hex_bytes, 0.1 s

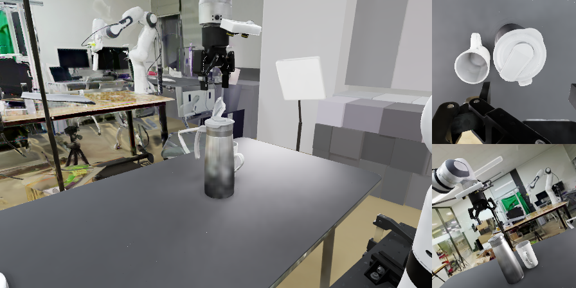R -2 96 784, 0 100 0, -64 0 -76, 88. Camera 420, 0 32 95, 100 0 0

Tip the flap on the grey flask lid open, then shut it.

81F80A8238057FF7C2734
